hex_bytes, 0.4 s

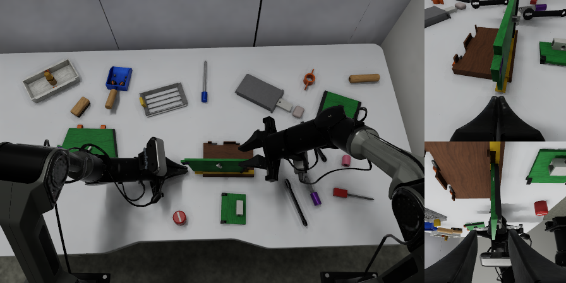R 71 739 284, -71 70 1, -2 0 -100, 32. L -84 831 282, 85 51 14, 16 0 -99, 0. Camera 853, -1 92 40, 100 1 0

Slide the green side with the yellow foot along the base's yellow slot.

800800800800800800AB5841811869800800800FFF
